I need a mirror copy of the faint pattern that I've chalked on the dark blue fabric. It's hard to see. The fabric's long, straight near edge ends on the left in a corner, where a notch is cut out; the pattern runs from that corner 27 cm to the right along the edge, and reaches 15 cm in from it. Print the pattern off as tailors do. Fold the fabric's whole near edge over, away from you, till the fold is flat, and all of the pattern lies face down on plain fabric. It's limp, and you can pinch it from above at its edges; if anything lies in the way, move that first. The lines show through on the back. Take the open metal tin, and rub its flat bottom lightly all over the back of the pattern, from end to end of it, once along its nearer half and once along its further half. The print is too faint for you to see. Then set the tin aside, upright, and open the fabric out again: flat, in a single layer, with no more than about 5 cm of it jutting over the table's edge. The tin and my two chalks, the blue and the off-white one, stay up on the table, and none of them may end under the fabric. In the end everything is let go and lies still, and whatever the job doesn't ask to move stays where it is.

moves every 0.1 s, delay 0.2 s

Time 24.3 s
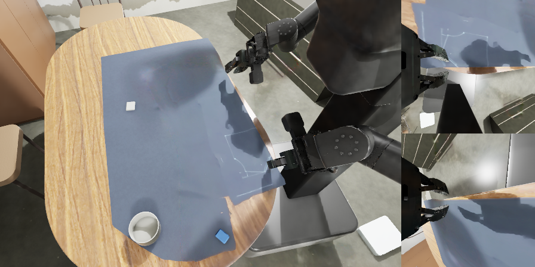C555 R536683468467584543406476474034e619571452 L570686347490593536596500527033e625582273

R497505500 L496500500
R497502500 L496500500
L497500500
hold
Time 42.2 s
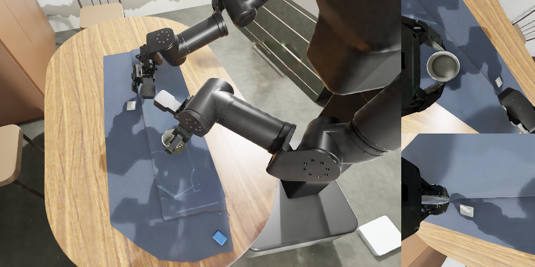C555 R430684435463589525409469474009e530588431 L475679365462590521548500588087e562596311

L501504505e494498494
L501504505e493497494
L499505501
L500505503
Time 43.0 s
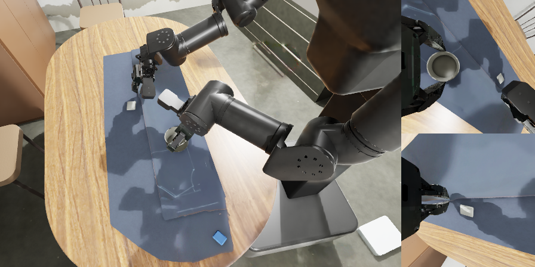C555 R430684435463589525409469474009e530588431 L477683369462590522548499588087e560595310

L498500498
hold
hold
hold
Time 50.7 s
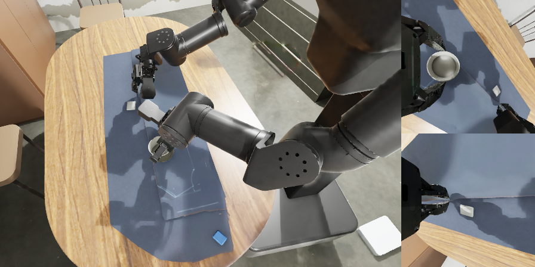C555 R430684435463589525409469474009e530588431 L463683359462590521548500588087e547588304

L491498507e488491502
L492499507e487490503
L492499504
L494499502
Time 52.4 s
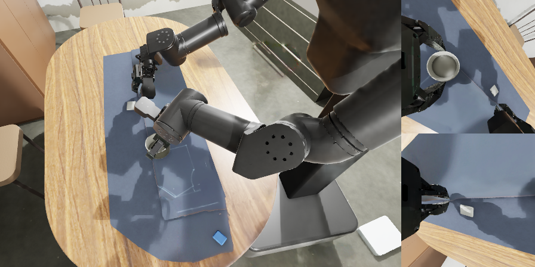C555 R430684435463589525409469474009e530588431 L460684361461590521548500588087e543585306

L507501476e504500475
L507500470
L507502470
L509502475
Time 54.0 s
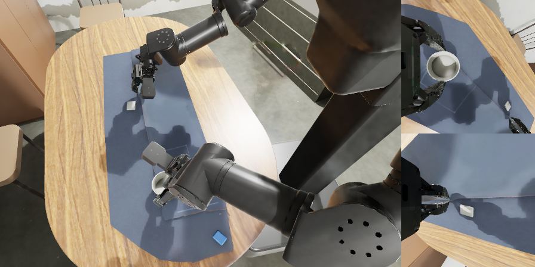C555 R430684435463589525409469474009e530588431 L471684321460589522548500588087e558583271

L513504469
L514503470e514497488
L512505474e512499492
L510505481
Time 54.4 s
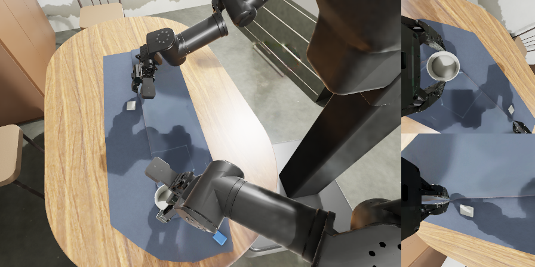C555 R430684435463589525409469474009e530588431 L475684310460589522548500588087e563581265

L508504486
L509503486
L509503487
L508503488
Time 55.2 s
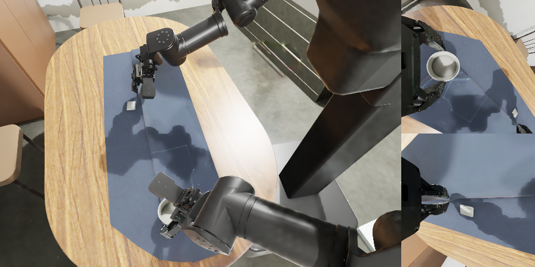C555 R430684435463589525409469474009e530588431 L478684301460589522548500588087e567579260

L506503492
L505503495
L504503496
L504503497
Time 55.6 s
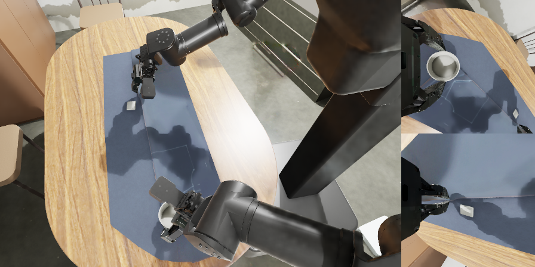C555 R430684435463589525409469474009e530588431 L479684299460589522548500588087e568578259

L504503497
L500500500500500500490
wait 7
L493490497
L485480494
L471482492
L459486493
L459492493500500501490
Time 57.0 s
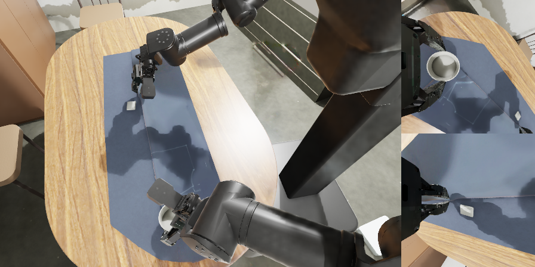C555 R430684435463589525409469474009e530588431 L478682296463590521548499588087e566577259

L462493493
L471492498
L476495498
L478498499
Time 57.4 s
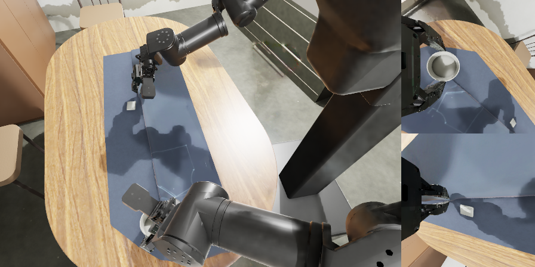C555 R430684435463589525409469474009e530588431 L466681292463591521548500588087e557576263

L478497500
L482496500
L486499502
L488500503
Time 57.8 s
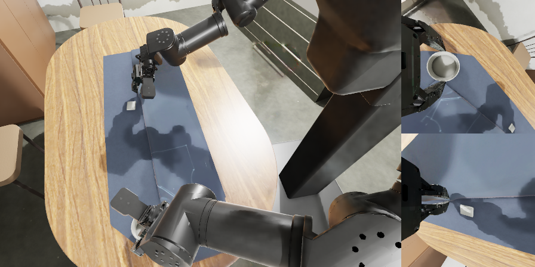C555 R430684435463589525409469474009e530588431 L460683289463591520548500588087e552576266

L490501504
L490500504
L490500504
L492502503
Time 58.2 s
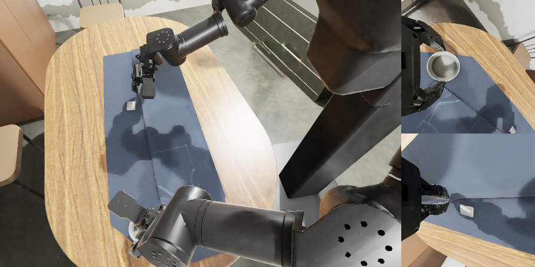C555 R430684435463589525409469474009e530588431 L458685289463590521548500588087e550576269

L494501503
L500500500500500500490
L500500500
L497498502
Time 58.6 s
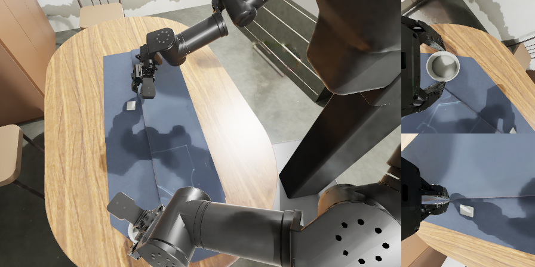C555 R430684435463589525409469474009e530588431 L459685288463591520547500588087e550576269

L498497503
L498497503
L498498503
L497498503
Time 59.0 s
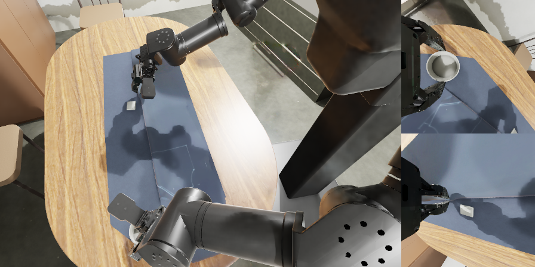C555 R430684435463589525409469474009e530588431 L459685287463591520547500588087e550576269

L497498503
L497498503501500501514
L498498503501500500508
L499499502500500500506
L498499501
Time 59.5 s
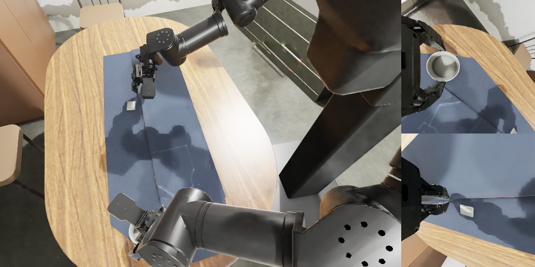C555 R430684435463589525409469474009e530588431 L459685287463591520547500588089e550576268

L498498501
L499499501
hold
hold
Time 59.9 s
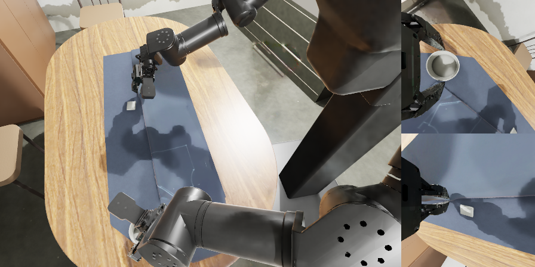C555 R430684435463589525409469474009e530588431 L459685288463591520547500588094e551576268

L501486498500502500500
L503473498499505499500
L502468500498508500500
L503471506498509500500
L505482515497513498483
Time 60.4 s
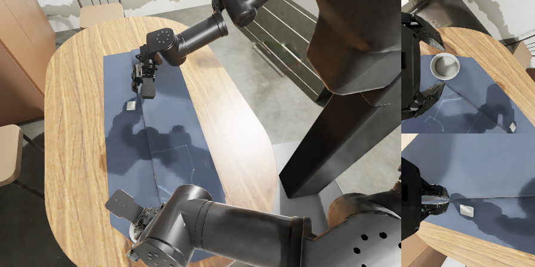C555 R430684435463589525409469474009e530588431 L460678288465591521551500586094e551574265

L504490522496517498483
L504494528495518498472
L505495528495517498479
L504495529496517498474
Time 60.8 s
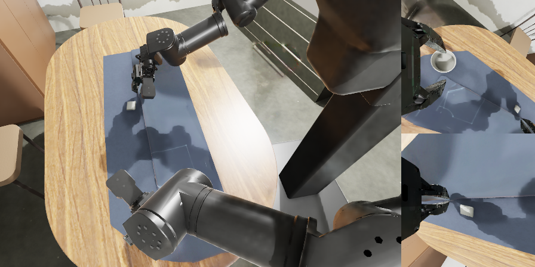C555 R430684435463589525409469474009e530588431 L462672294472593523567502574080e549569262

L505496528496518498482
L504498527495518498475
L504500526495517498482
L503509521496515498484e489503517
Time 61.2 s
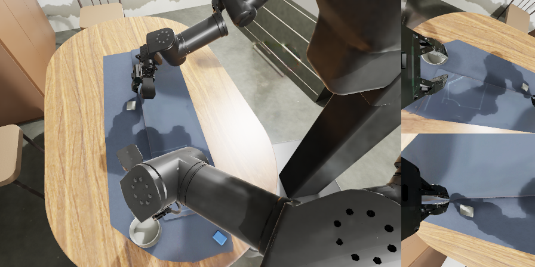C555 R430684435463589525409469474009e530588431 L464671304479595523582504557053e545567265

L502515514497511498491
L504518510498507498495
L505517507498506498495
L504514504499504498500
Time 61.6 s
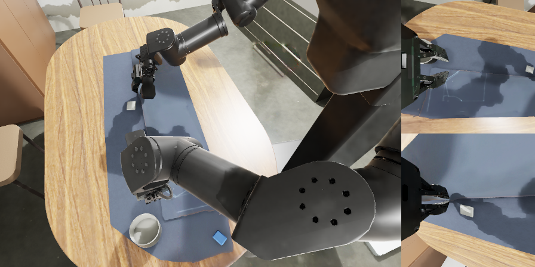C555 R430684435463589525409469474009e530588431 L464673313487597521593505538032e539568271

L503511502499503499500
L503510501499503499500
L504510502
L504509502499502499500
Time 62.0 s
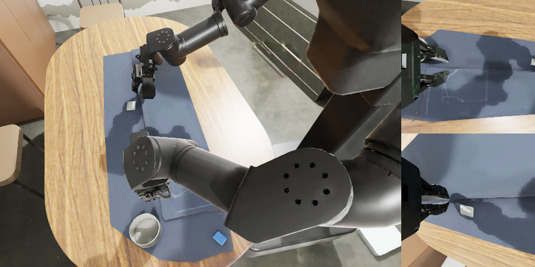C555 R430684435463589525409469474009e530588431 L465678315489597521595504532029e537569275

L504510502499503499500
L504509503
L504506500
L504504500
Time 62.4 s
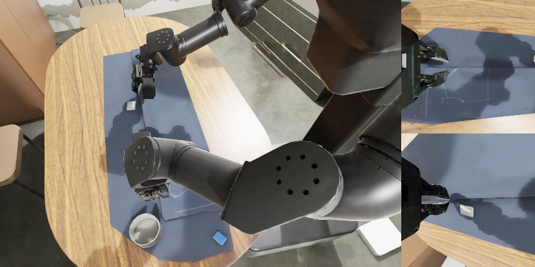C555 R430684435463589525409469474009e530588431 L465680316490597520596504529028e537570277

L504503500
L504503500
L503503500
L503503500
L503502500
L502501500
hold
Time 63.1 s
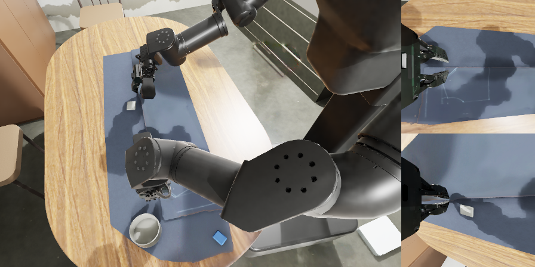C555 R430684435463589525409469474009e530588431 L466682316491598520596503529028e537570278

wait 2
L501503499
L502506498
L502506499
L501506500
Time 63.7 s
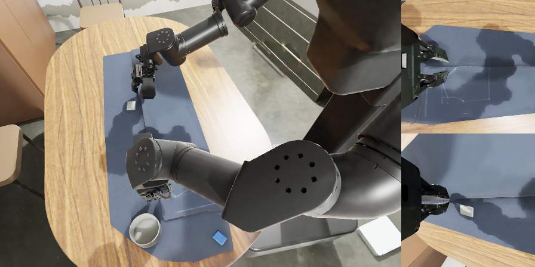C555 R430684435463589525409469474009e530588431 L466682316491598520596503528028e537570278

L501506500
L501505499
L501503500500500500471
L499501501500501501471
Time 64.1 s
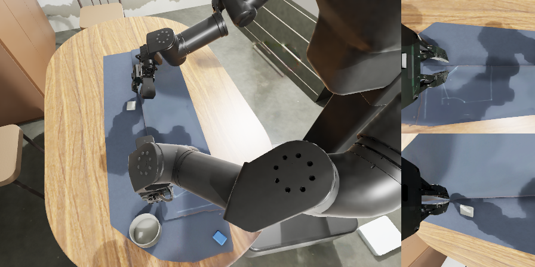C555 R430684435463589525409469474009e530588431 L467685315491598520596503528028e537571279

L499500501500501501481
L500500501500500500492
L500500501500500500491
L500500501500500500491
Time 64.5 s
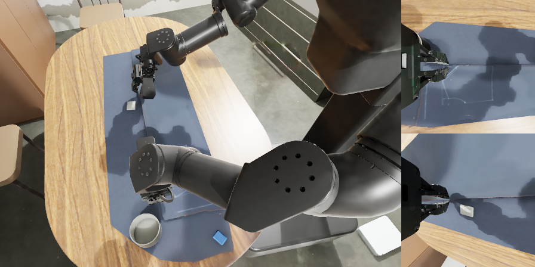C555 R430684435463589525409469474009e530588432 L467685315491598520596503528009e538571278

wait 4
R501484500 L500484501
R501468500502500501491 L501468502501500501491
R503457502503500503491 L502454503502501502491
R508453503503500504491 L504449504503501502491
R513452505503501504491 L508448505503501503491
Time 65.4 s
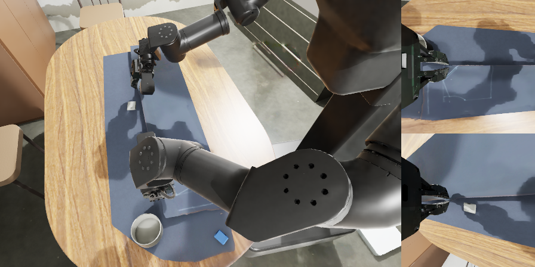C555 R431676435463589527408470474009e533589436 L469678316491598520596503528009e539569273

R517453506504501504491 L511449506503500504491
R522456508504501505491 L515451508503500505491e520490473
R526458509504501506491 L518452508504501505491e522493475
R532463510505502506491 L526458511504501505491
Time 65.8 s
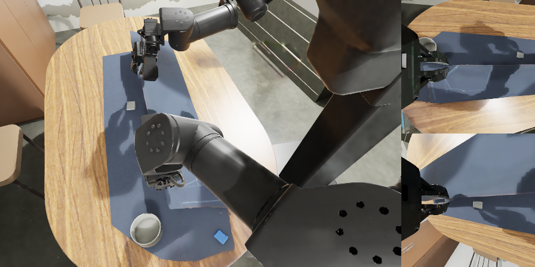C555 R436656436458585532410466474009e542590445 L475659317488597523596505528009e544562261

R535466510505502505491 L530462511504501505491
R539470511505502505491 L534465513504501504491
R541472512505502506491 L535468513504501504491
R540481512505502504491 L534475512504501504491
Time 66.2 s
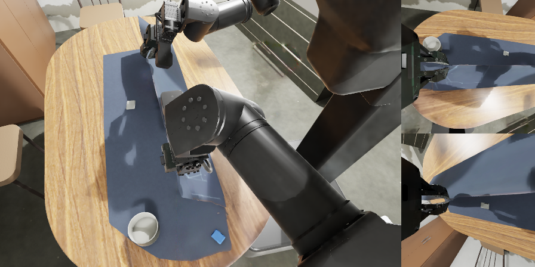C555 R448639441453579539412460474009e553589454 L486643321483594528596509528009e553560252

R537488510505502502491 L531482511504501504491
R533491509504502502491e529499505 L527486510504501503491
R533493509503502502491e532499503 L528488510503500502491
R536495509503503501491 L531489510503500502491
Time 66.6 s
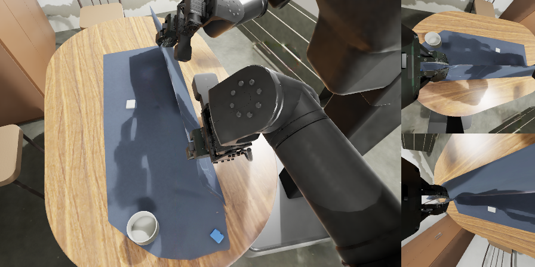C555 R463630445449572547414456474009e565588460 L500634326478592533595512528009e563559247

R535497509504502501491 L530491510504501502491
R535500508504502501491 L530495509503501501491
R537503509504502500491e537496497 L532498510503501501491
R536504509503502499491e538496494 L531499510503500501491
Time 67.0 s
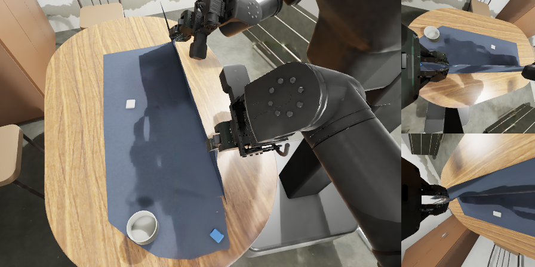C555 R475627449448567553415454475009e577586462 L512630330476590537595514528009e571560244

R537508509503502498491 L532501510503500500491
R537509510503502498491 L533504510504501500491
R536510509503502498491 L532505510503501499491
R535513508503501497491e535491490 L532509509502500498491
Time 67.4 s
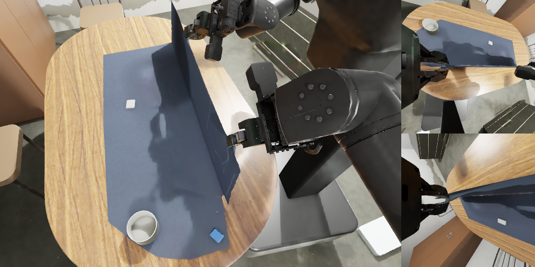C555 R489627454449564558415455474009e590584461 L525630334475588541595514528009e578560242

R535516508503501496491e536490488 L532512510503500499491
R536516509502502496491 L532512510503501498491
R534519509502501496491 L532514510502501497491
R533521509502500495491 L530517510502500498491
